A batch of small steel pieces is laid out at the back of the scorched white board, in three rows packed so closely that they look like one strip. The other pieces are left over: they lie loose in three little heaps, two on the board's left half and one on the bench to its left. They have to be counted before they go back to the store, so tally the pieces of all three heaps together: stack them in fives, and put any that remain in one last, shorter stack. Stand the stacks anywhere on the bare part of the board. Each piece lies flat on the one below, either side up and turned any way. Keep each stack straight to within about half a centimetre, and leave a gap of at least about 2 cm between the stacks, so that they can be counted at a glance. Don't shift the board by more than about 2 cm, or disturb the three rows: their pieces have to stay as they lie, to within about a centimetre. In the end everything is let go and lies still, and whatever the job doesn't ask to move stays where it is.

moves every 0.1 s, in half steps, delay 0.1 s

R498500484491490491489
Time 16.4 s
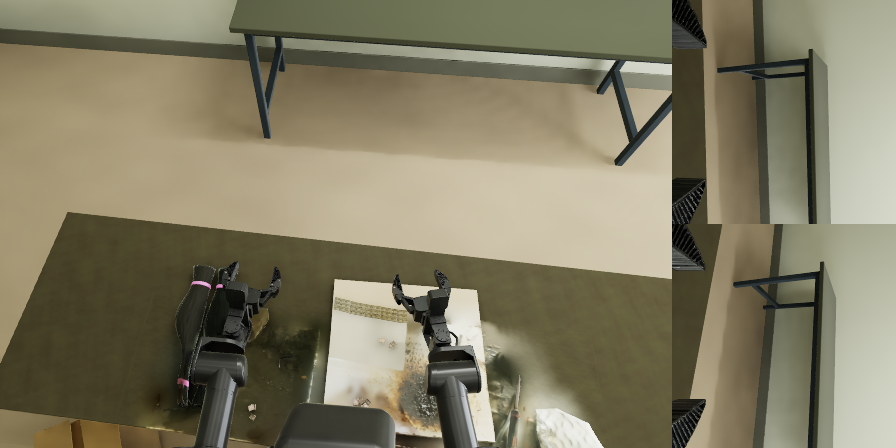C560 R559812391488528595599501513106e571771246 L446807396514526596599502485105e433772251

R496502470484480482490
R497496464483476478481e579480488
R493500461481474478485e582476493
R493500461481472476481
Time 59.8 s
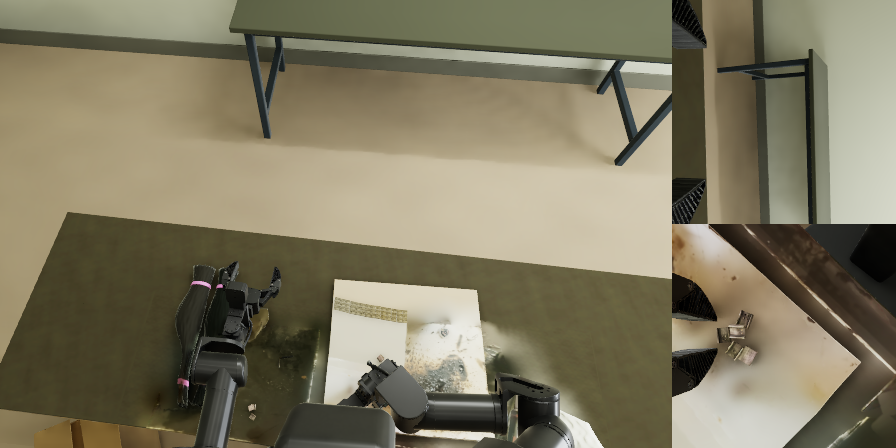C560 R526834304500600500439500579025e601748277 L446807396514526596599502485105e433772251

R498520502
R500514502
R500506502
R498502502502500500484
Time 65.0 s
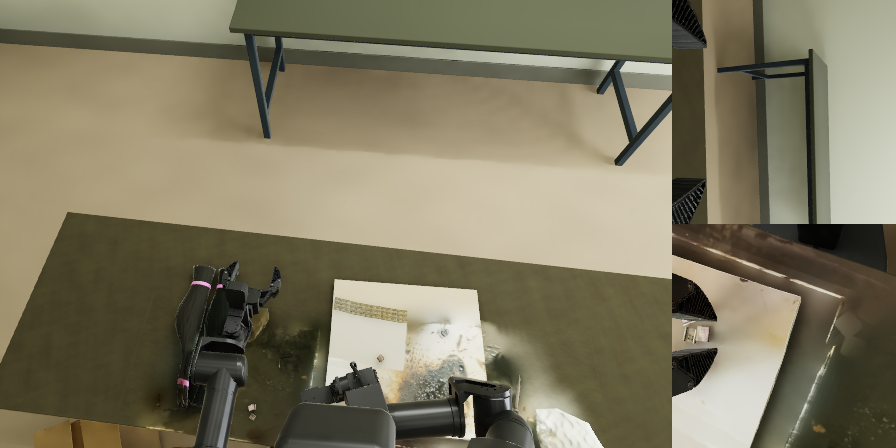C560 R513832302500600500475500597025e582758280 L446807396514526596599502485105e433772251

R498514496
R500510498
hold
Re503504490
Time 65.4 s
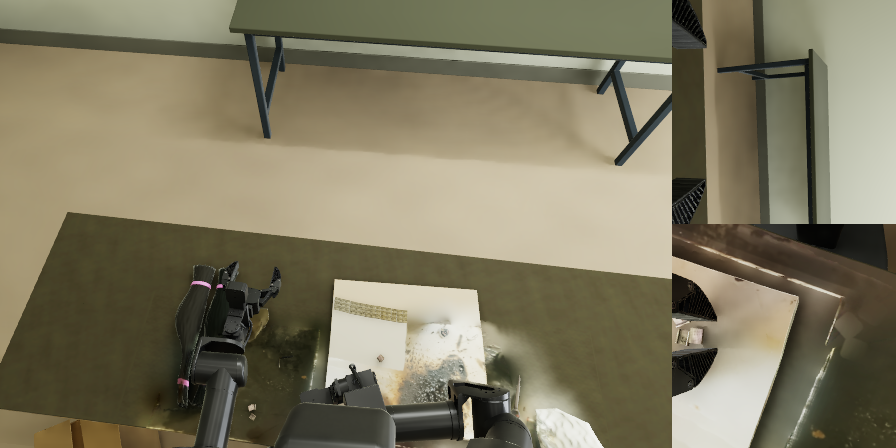C560 R512834301500600500475500597025e582759278 L446807396514526596599502485105e433772251

Re501504490
hold
hold
hold
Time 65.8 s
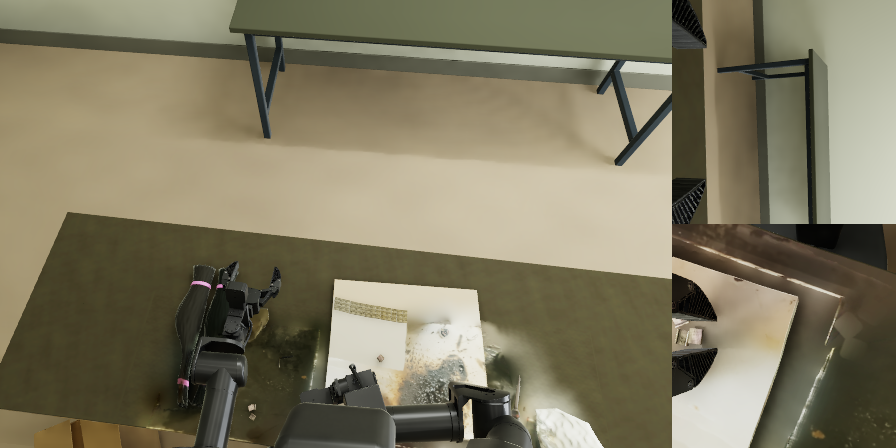C560 R512834301500600500475500597025e582760277 L446807396514526596599502485105e433772251

R500500502
R501502504
R500514502
R500522500
R501516496500498500484
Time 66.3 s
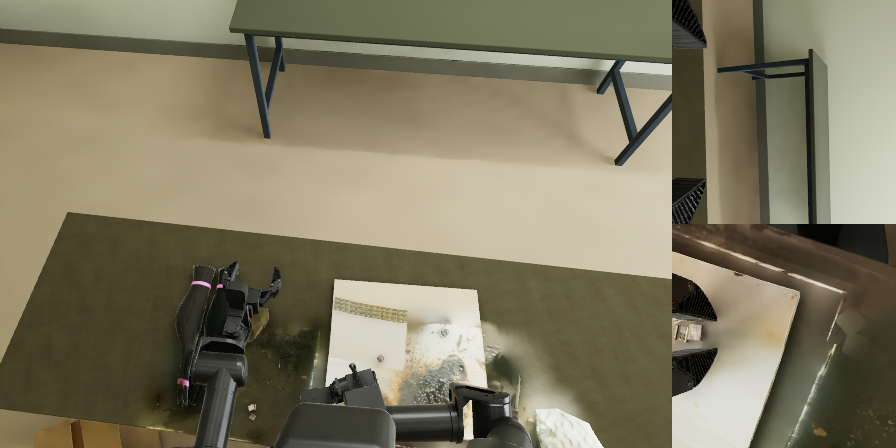C560 R512836302500600501475499597025e582760277 L446807396514526596599502485105e433772251

R500504498500498500484
R500502498500500500488
R502502498500500500495
R500502498498500500495
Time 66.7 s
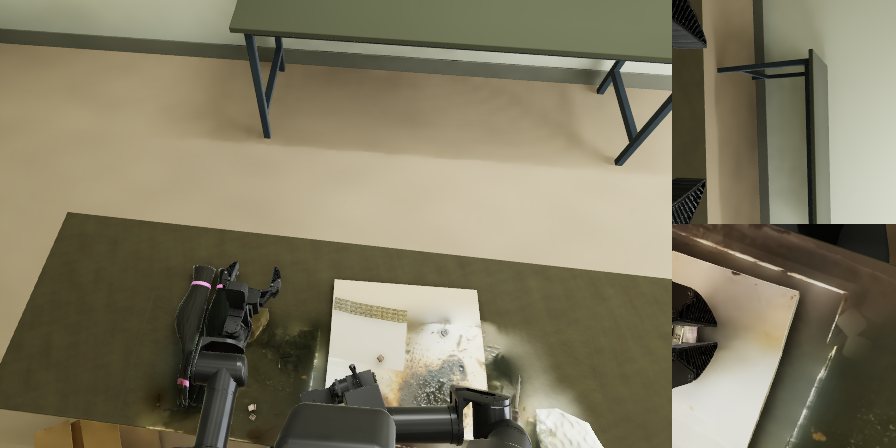C560 R512837302500600501474499597014e582761276 L446807396514526596599502485105e433772251

R502502498498500500495
R502490498500498500490
R502478498500494500490
R503476510500480500490
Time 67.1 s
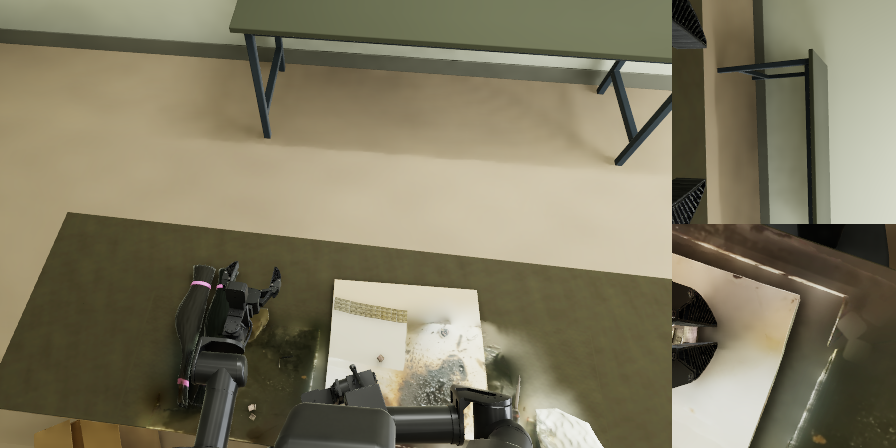C560 R513835301500600500473500596014e583760277 L446807396514526596599502485105e433772251

R509480519502468500490
R515486524502466500490
R517492526500466500490
R518494530500466500490
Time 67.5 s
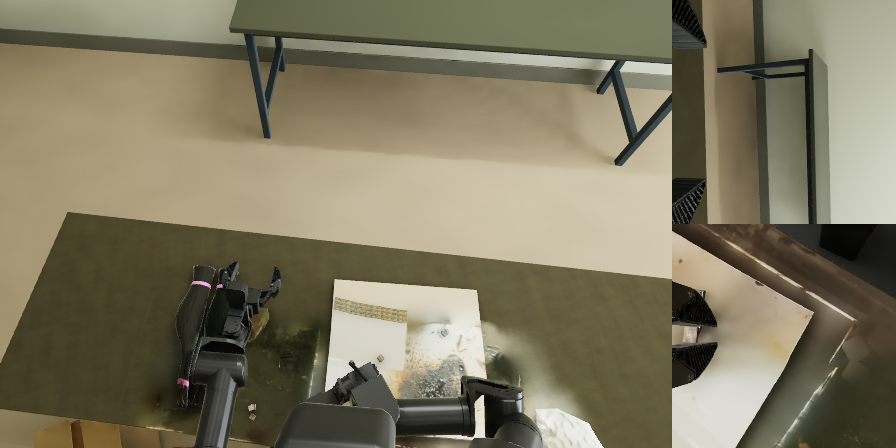C560 R515833304500600499450501587014e589755280 L446807396514526596599502485105e433772251

R518494532502466502490
R516494530502466502490
R518496528502466500490
R511496523502480500490
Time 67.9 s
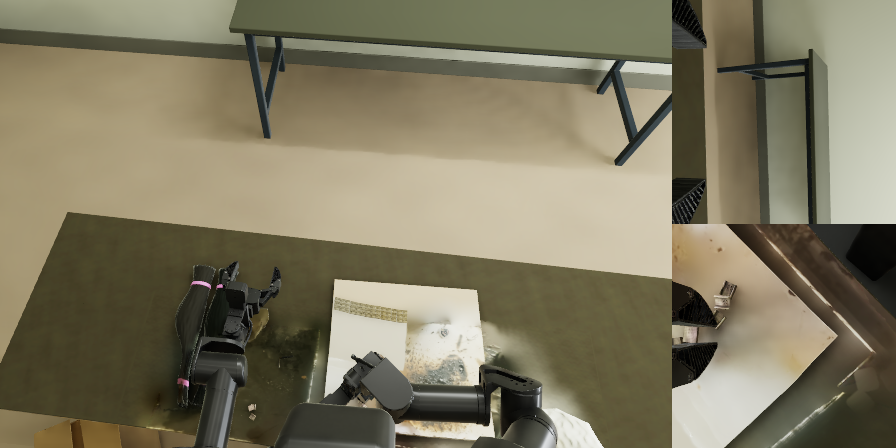C560 R518833309499600500430500571014e595750282 L446807396514526596599502485105e433772251

R512500519502484498490
R508502513500480500490
R512504517500480500490
R510502513500486500490
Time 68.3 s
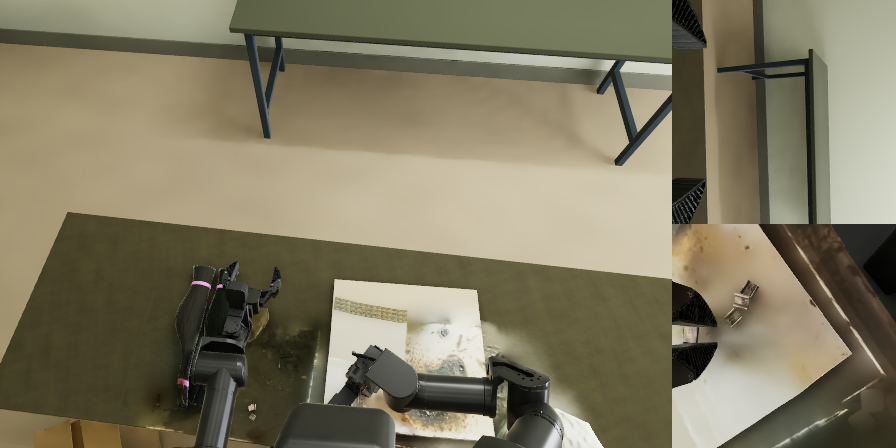C560 R520833311500600500421500561014e597747284 L446807396514526596599502485105e433772251

R505506509
R501510506
R501512504
R498508500
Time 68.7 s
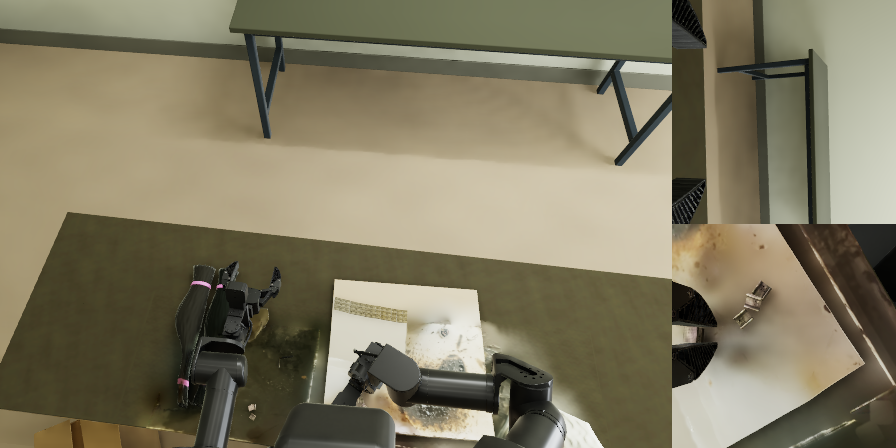C560 R521835313500600500420500560014e597746285 L446807396514526596599502485105e433772251

R498504498
R498500496
R496500497
R496500497
R496500497
hold
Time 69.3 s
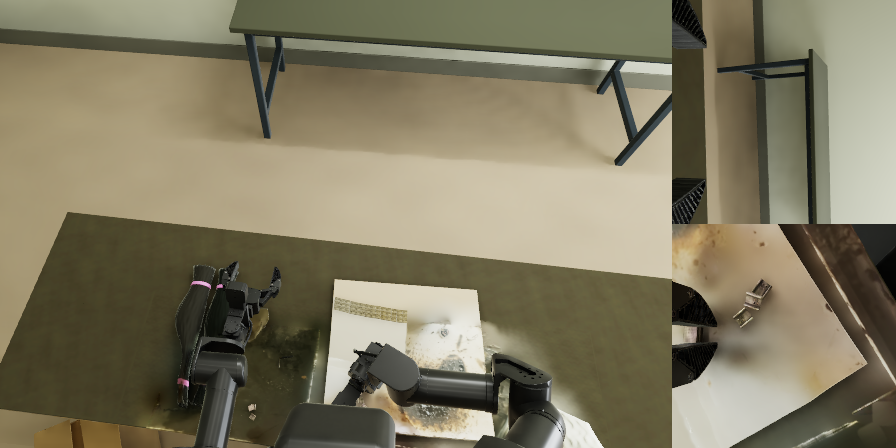C560 R521836313500600500420500560014e597746285 L446807396514526596599502485105e433772251

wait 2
R500500500500500500514
R500500500500500500512
R500500500500500500510
hold
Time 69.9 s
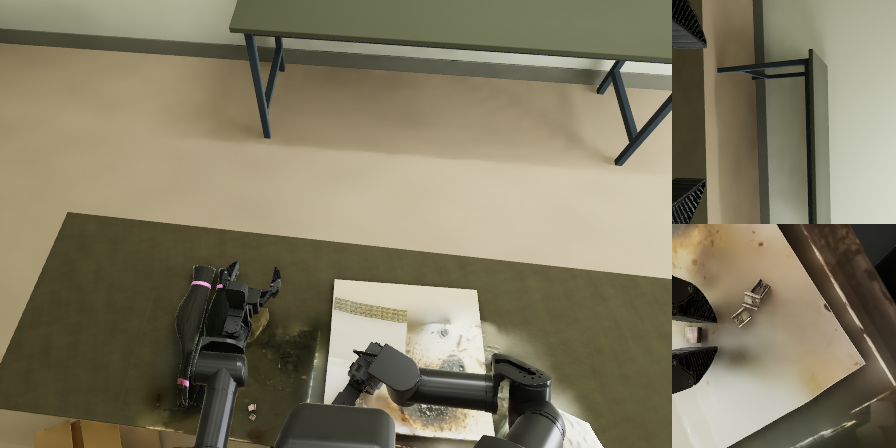C560 R521836313500600500420500559024e597746285 L446807396514526596599502485105e433772251

hold
hold
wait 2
R500492500500498500500
R500484500500494500500
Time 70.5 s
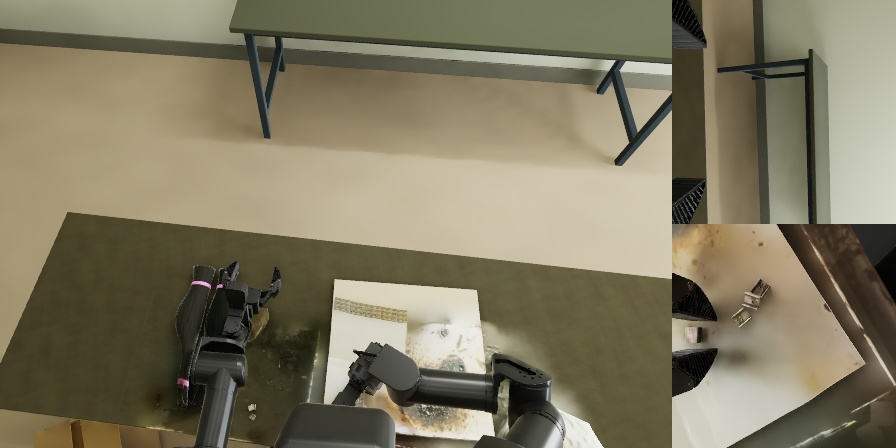C560 R520835313500600500419500559025e597745285 L446807396514526596599502485105e433772251

R502480502502482500500
R504482501502470500500
R502488498502466498500
R499492494502466498500
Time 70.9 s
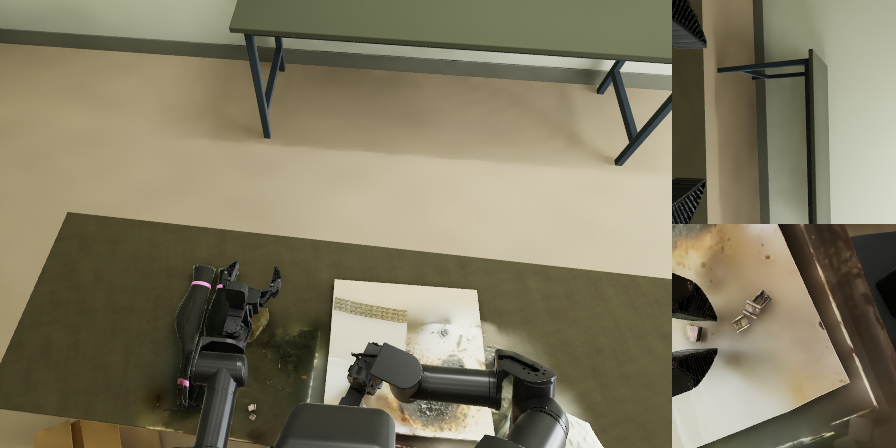C560 R520832311499600500410500543025e598743287 L446807396514526596599502485105e433772251

R499496490502466500500
R499496492502466500500
R501498492502466498500
R501500494502466500500
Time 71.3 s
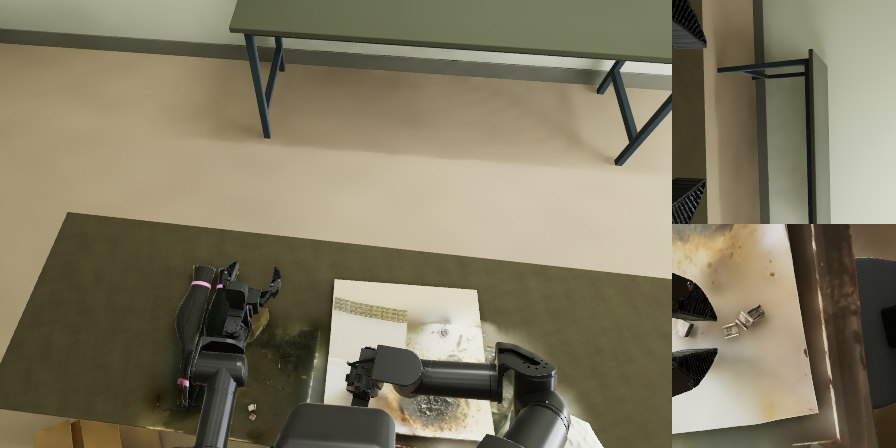C560 R519832308500600500402500518025e598740290 L446807396514526596599502485105e433772251

R500500498502480500500
R502500500502482498500
R497502494502474500500
R498502498502478500500
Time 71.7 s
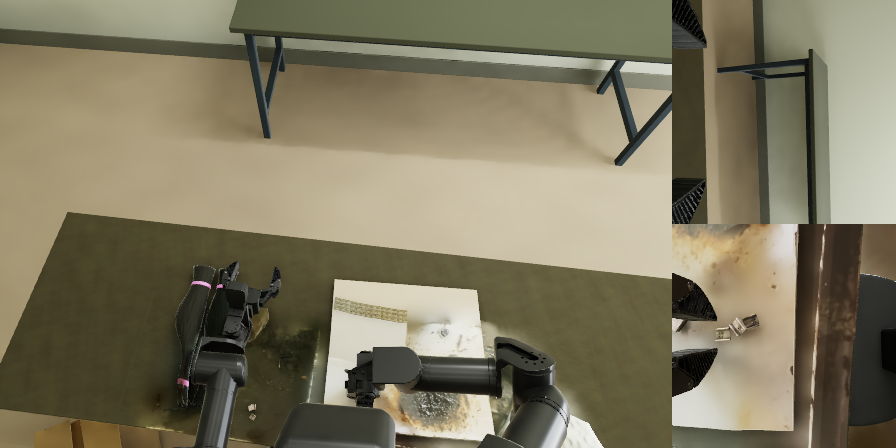C560 R518832305499600500400499500025e598738292 L446807396514526596599502485105e433772251

R502508504502492500500
R501512506
R502510504
R502506502
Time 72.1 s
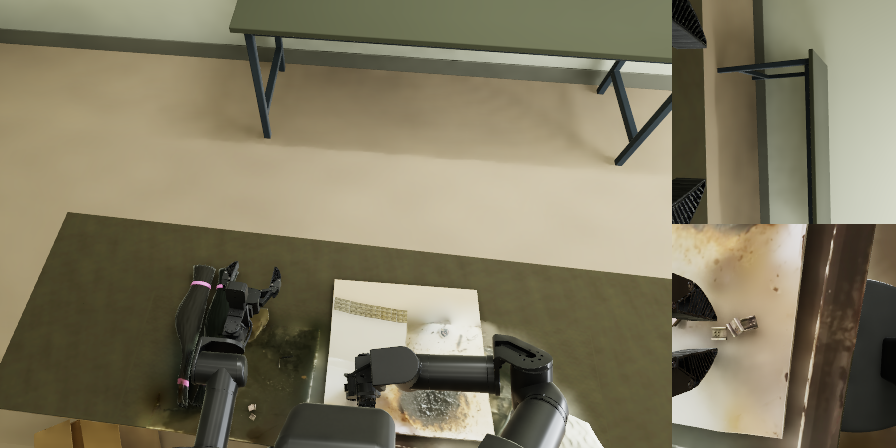C560 R518834305499600500400499497025e597738293 L446807396514526596599502485105e433772251

hold
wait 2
R502502502
R502504500
R502514500
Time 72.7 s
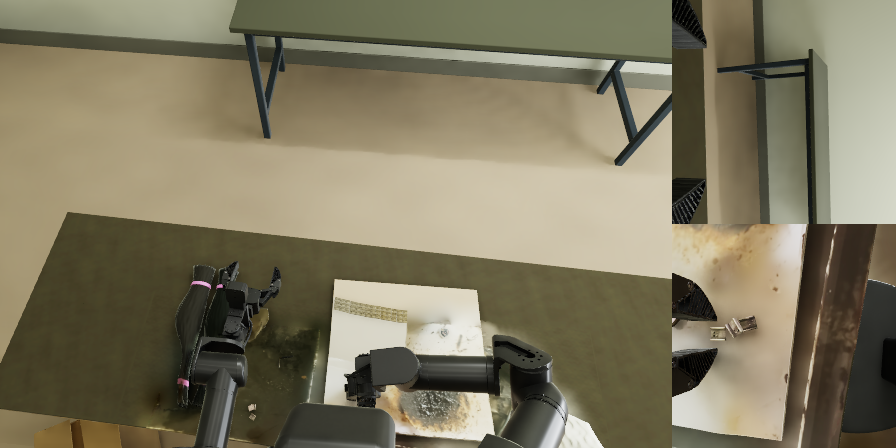C560 R518834306499600500400499496025e597738293 L446807396514526596599502485105e433772251

R500522500
R500516500500500498483
R500506500500500498482
R498502500500500500487
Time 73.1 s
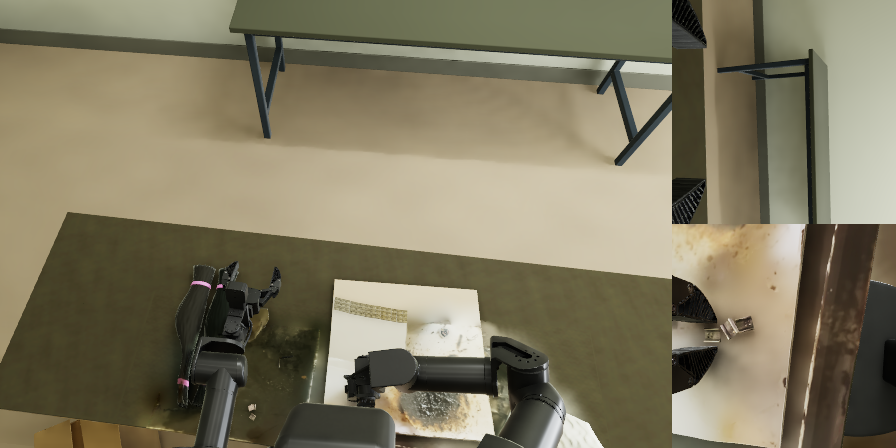C560 R519837306500600501400500497012e596739293 L446807396514526596599502485105e433772251

hold
hold
hold
R500488500500502500504
R500476500500506500500
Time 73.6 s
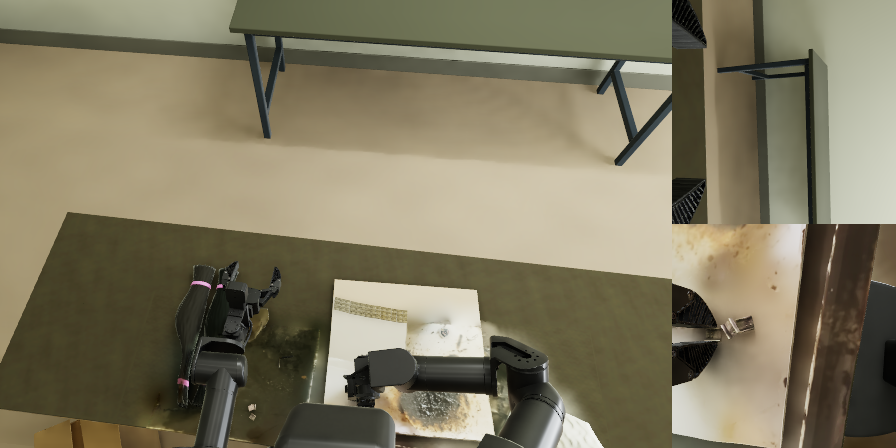C560 R519836305500600500400500497012e596739292 L446807396514526596599502485105e433772251

R503472510500520500500
R507474521500530502500
R509484525500534502500
R512492529500534500500
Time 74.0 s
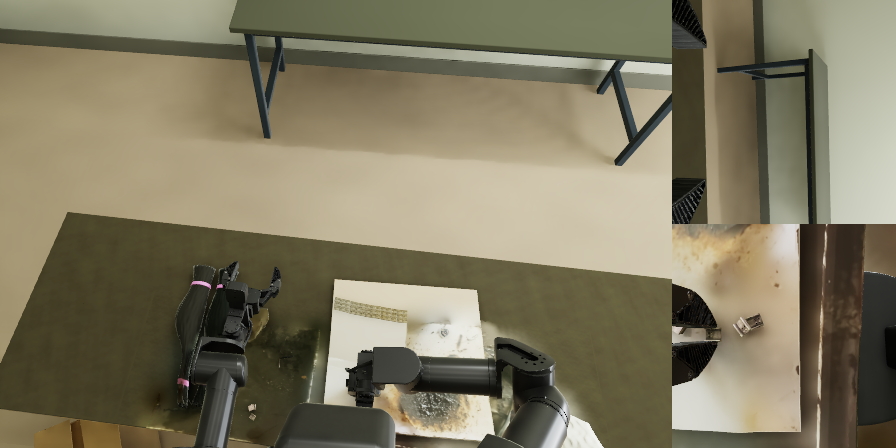C560 R519832308500600501401500512012e598739291 L446807396514526596599502485105e433772251

R512496529500534500500
R512498529500534500500
R510500517500522500500
R508502515500518500500
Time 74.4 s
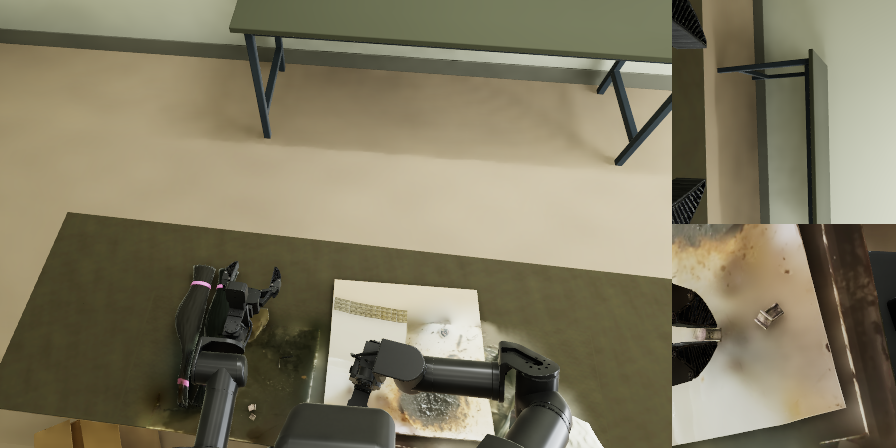C560 R521832313500600501406500534012e599740289 L446807396514526596599502485105e433772251

R508502515500518500500
R508502517500518500500
R506502513498514500490
R505506509500508500504
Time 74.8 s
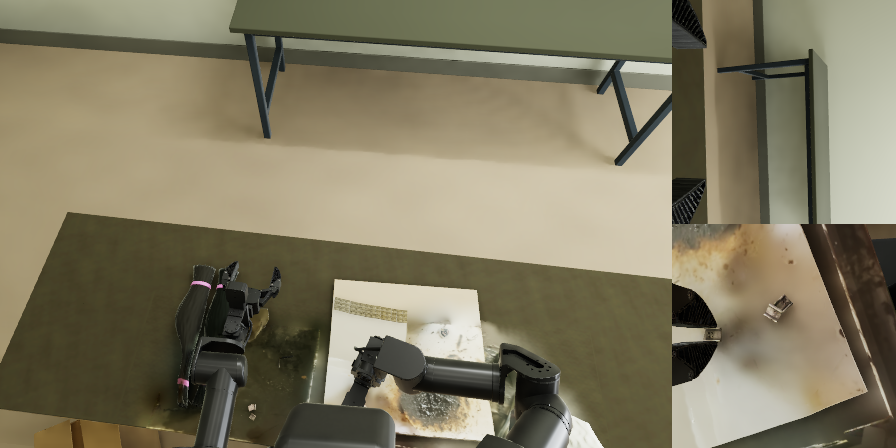C560 R523832316500600500411500546012e599741288 L446807396514526596599502485105e433772251

R503510506
R501514504
R500510502500500500490
hold
